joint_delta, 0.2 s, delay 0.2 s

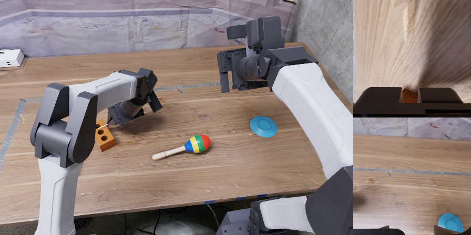R joints 1 72 72 -42 0 -1, 335 -244 223, 74 1 -68, 3 -100 2, 74. L joints -30 126 96 -54 -31 34, 402 141 44, 33 39 -86, -80 -37 -48, 0. Camera -128 2 699, 62 -11 -78, -16 -99 1

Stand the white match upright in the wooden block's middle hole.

L500440494502500494500
